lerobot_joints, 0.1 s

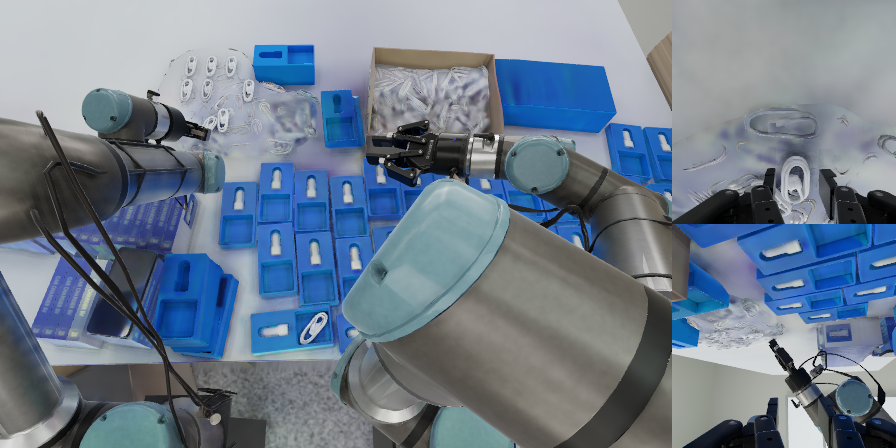R joints 53 -88 123 -80 -25 -138, 487 -126 226, 30 91 -30, -95 31 0, 36. L joints 87 -59 114 -178 -101 15, 674 278 55, 53 -21 -82, 37 93 0, 40. Camera 24 -38 849, 44 -2 -90, -1 -100 1
{"right_j1.pos": 53.3, "right_j2.pos": -88.1, "right_j3.pos": 122.7, "right_j4.pos": -79.7, "right_j5.pos": -25.2, "right_j6.pos": -137.6, "right_grip.pos": 42, "left_j1.pos": 87.1, "left_j2.pos": -59.1, "left_j3.pos": 114.2, "left_j4.pos": -178.4, "left_j5.pos": -100.5, "left_j6.pos": 15.5, "left_grip.pos": 46}

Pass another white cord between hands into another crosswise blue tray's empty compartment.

{"right_j1.pos": 53.3, "right_j2.pos": -88.1, "right_j3.pos": 122.7, "right_j4.pos": -79.7, "right_j5.pos": -25.2, "right_j6.pos": -137.6, "right_grip.pos": 42, "left_j1.pos": 86.8, "left_j2.pos": -57.0, "left_j3.pos": 113.2, "left_j4.pos": -179.5, "left_j5.pos": -100.3, "left_j6.pos": 15.0, "left_grip.pos": 46}
